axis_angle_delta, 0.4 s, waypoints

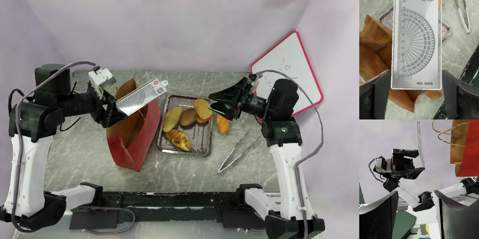R 222 -131 435, 46 88 -8, 0 -8 -100, 44. L 211 160 409, 50 -73 -47, -81 -58 4, 68. Camera -166 -12 971, 51 -3 -86, -1 -100 3

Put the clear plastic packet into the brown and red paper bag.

right position: 0.0 -0.1 0.1; rotation: 0.00 -0.75 -0.67 1.2; gripper: 4.5
left position: -0.5 -5.1 2.1; rotation: 0.16 -0.21 -0.96 6.8; gripper: 6.2
